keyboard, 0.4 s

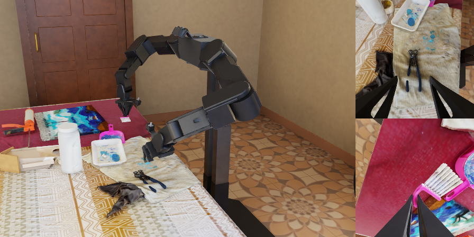R -291 723 2044, 0 100 0, -55 0 -83, 10. L -99 673 1390, -38 77 52, 80 -1 59, 67. Base. Camera 805, 0 34 94, 100 0 0

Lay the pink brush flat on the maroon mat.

R> d33 f7 w33 x4
